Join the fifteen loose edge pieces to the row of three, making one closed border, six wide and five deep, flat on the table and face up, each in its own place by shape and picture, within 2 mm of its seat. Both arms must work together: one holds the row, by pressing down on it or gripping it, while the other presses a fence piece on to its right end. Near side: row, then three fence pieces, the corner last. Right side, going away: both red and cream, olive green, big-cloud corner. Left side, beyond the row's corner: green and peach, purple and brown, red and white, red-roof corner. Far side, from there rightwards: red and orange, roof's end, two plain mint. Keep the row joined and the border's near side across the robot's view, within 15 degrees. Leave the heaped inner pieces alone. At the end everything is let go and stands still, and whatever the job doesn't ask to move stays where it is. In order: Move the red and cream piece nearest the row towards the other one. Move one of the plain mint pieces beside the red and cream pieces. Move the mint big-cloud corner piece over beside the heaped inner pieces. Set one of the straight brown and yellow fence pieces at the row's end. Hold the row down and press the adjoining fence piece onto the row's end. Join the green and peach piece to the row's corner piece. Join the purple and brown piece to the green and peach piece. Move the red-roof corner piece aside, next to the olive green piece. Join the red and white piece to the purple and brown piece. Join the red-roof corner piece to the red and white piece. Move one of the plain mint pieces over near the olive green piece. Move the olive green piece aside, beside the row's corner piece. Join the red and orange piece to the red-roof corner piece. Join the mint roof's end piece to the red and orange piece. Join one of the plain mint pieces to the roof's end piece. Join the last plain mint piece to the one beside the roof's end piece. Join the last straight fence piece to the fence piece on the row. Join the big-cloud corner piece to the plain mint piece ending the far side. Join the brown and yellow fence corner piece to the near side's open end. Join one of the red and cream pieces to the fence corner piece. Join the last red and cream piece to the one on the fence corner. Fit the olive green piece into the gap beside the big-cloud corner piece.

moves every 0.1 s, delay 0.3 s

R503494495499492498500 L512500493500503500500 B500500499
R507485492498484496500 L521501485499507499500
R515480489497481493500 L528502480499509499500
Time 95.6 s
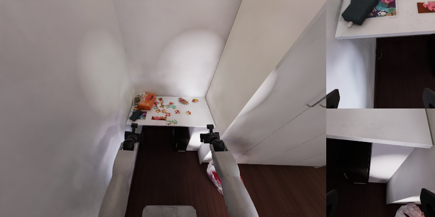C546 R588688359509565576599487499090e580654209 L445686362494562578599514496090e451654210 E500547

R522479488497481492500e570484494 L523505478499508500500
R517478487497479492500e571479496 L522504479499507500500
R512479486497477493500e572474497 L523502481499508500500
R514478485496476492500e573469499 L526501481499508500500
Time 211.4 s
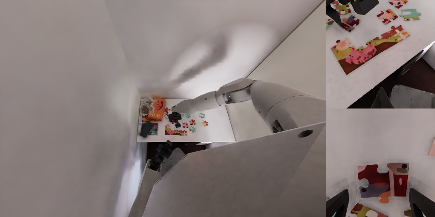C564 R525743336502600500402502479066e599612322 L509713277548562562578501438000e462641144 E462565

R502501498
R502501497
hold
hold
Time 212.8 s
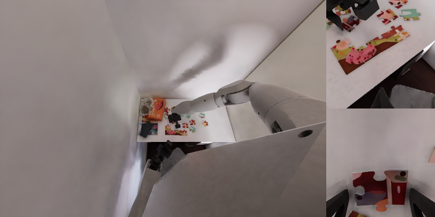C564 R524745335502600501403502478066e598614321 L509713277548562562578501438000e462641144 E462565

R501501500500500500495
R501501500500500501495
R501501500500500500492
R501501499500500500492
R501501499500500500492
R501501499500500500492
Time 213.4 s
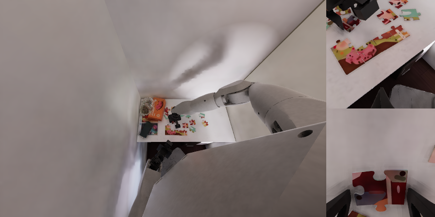C564 R524745335502600501403502478059e598614321 L509713277548562562578501438000e462641144 E462565

R501500499500500500492
R501501499500500500492
R501501499500500501495
R501501499500500501506
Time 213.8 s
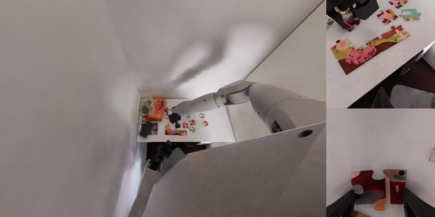C564 R524745335502600501403502478052e598614321 L509713277548562562578501438000e462641144 E462565

R501495502
R500489505
R490477503500504500500
R480467502500508500500
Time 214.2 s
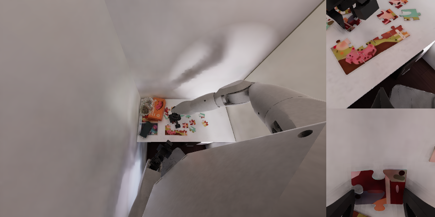C564 R524745335502600501403502477052e598614321 L509713277548562562578501438000e462641144 E462565

R467475501500509501500
R464486502501507502500
R470495497501505501500
R480502494500506501500
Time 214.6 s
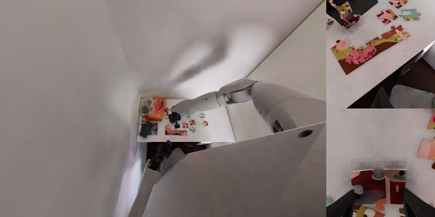C564 R520738335503600500401503486052e598613322 L509713277548562562578501438000e462641144 E462565

R489508494499506500500
R494509495499505500500
R494506497500504500500
R496504498500504500500
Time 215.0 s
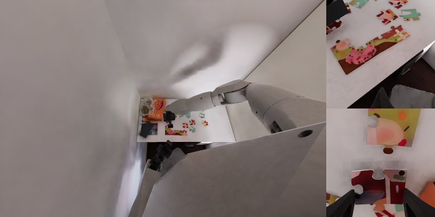C564 R510738333501600500400501493052e593615322 L509713277548562562578501438000e462641144 E462565

R497504498500504500500
R498504497500504500500
R498504496500504500500
R498504497500504500500
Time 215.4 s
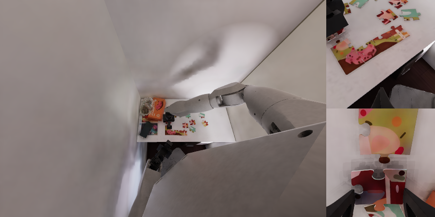C564 R510741332502600500400502499052e591618320 L509713277548562562578501438000e462641144 E462565

R498501499
R498499500
R498497502
R498497502
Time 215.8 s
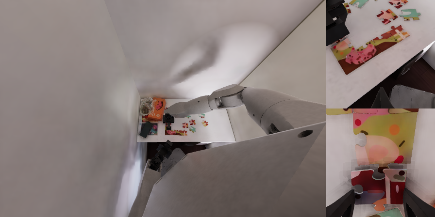C564 R510744330503600500400503503052e590619318 L509713277548562562578501438000e462641144 E462565

R498497502
R498497502
R498497501
R499498501
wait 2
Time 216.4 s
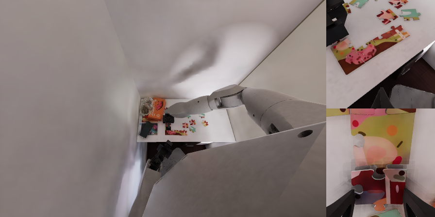C564 R509744331502600500400502503052e590620318 L509713277548562562578501438000e462641144 E462565

R499501499
R497504498500501500500
R497503498
R498501497
R500500498
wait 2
R501500499
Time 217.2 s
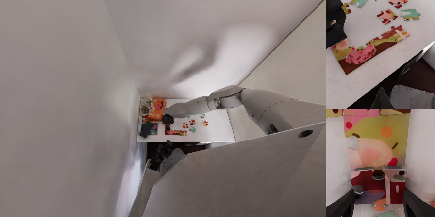C564 R508744330502600500400502504052e589620318 L509713277548562562578501438000e462641144 E462565

R501500498
hold
hold
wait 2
R500499501
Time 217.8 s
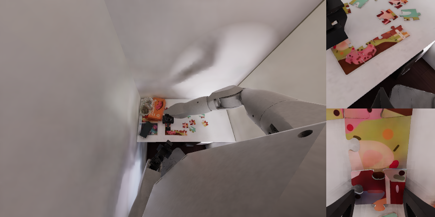C564 R509745330502600500400502504052e589620318 L509713277548562562578501438000e462641144 E462565

R500500501
hold
hold
hold
hold
R500499500500500500514
R500499500500500500506
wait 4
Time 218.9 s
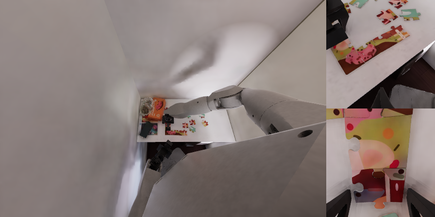C564 R509745330502600500400502504058e589620318 L509713277548562562578501438000e462641144 E462565

R500493500500500500508
R500487500500500500508
R499480511500493501505
R501476525500486500500
R501481537502484500500
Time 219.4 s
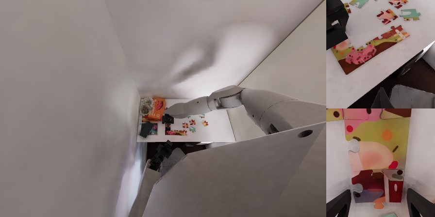C564 R508743328502600499400502504064e590619319 L509713277548562562578501438000e462641144 E462565

R498489537502487501500
R499496526501490500500
R501503516500490499500
R501509508500489499500
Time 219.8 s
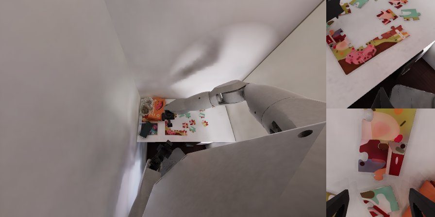C564 R508736340501600501401501485065e590615323 L509713277548562562578501438000e462641144 E462565

R499508506500490500500
R498504505500494500500
R499503503500495500500
R499504501500493500500
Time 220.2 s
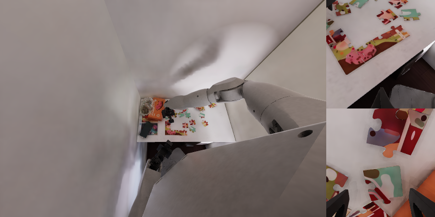C564 R509740344501600500405501470065e588614325 L509713277548562562578501438000e462641144 E462565

R499505498500493500500
R500506496500493500500
R500506496500493500500e499506494
R500503499500496499500e500505495
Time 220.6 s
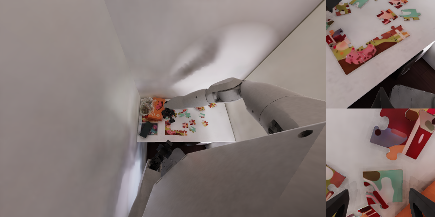C564 R509741345501600501407501462065e586614325 L509713277548562562578501438000e462641144 E462565

hold
R502502497
R502501498
R502500499
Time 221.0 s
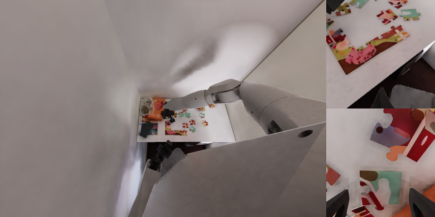C564 R508742345501600501410501457065e585615324 L509713277548562562578501438000e462641144 E462565

R502500499
hold
hold
hold
R501502499500500500495
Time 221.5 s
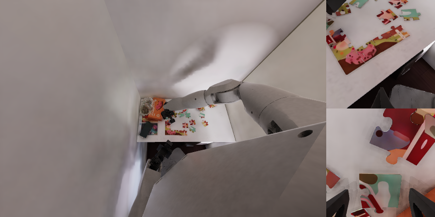C564 R508743345501600501410501456065e585616323 L509713277548562562578501438000e462641144 E462565

R500505498500500500495
R500507497
R499507496
R499505497
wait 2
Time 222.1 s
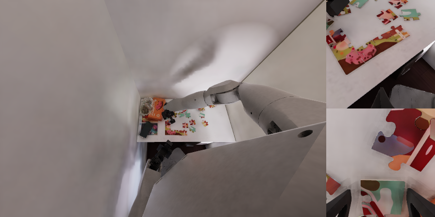C564 R509745344502600500410502457060e584617323 L509713277548562562578501438000e462641144 E462565

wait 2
R499500501501500501495
R499500501501500501495
R500500500500500501492
R499500500500500501492
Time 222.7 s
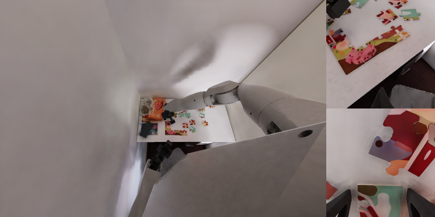C564 R509745343502600501410502456058e584617323 L509713277548562562578501438000e462641144 E462565

R499500499500500501492
R497500499500500501492
R497500498500500501492
R497500498500500501492
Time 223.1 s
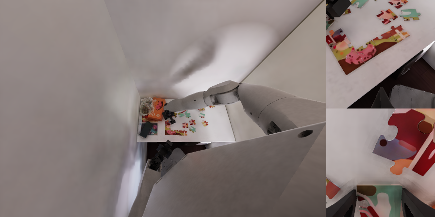C564 R509745344502600501410502456047e584617323 L509713277548562562578501438000e462641144 E462565

R497500498500500501495
R497500498500500501495
R494494501500500501506
R492488503
